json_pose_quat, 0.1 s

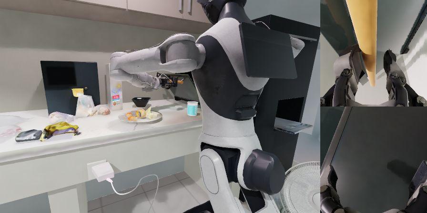R 459 -348 407, 79 20 -58, 25 -97 0, 120. L 497 -23 199, 25 -97 -1, 1 1 -100, 34. Camera -527 583 279, 88 -42 -22, -43 -90 0
{"right": {"position": [0.459, -0.348, 0.407], "rotation": [0.058, -0.883, -0.111, -0.453], "gripper": 0.120}, "left": {"position": [0.497, -0.023, 0.199], "rotation": [0.091, -0.085, 0.704, -0.699], "gripper": 0.034}}

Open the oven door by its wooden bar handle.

{"left": {"position": [0.497, 0.000, 0.167], "rotation": [0.091, -0.091, 0.708, -0.694], "gripper": 0.029}}
